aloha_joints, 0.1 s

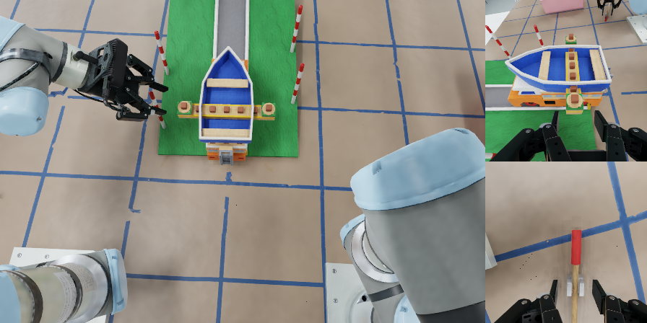R joints 24 -105 153 -139 -90 -140, 222 -549 24, 0 0 -100, 96 -29 0, 50. L joints -76 -79 -128 -67 45 108, 422 145 214, 12 -70 -70, -99 -2 -14, 53. Camera -4 -44 900, 39 1 -92, 5 -100 1
[-1.325, -1.381, -2.241, -1.174, 0.792, 1.889, 0.61, 0.414, -1.832, 2.677, -2.433, -1.571, -2.438, 0.57]

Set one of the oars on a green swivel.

[-1.325, -1.381, -2.241, -1.174, 0.792, 1.889, 0.61, 0.412, -1.814, 2.685, -2.456, -1.571, -2.441, 0.58]
